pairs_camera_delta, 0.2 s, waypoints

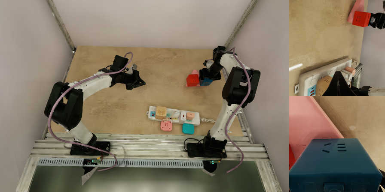R 400 -109 974, -2 36 93, 100 -2 3, 75. L -3 -72 835, 78 14 62, 60 -46 -65, 0. Camera 838, 2 -51 -86

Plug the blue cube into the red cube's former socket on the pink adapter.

R: position x=+0 y=-8 z=-34 rotation rx=-1.0 ry=-0.2 rz=-0.2 grip=+1 | L: position x=+0 y=+0 z=+0 rotation rx=+0.0 ry=+0.2 rz=+0.0
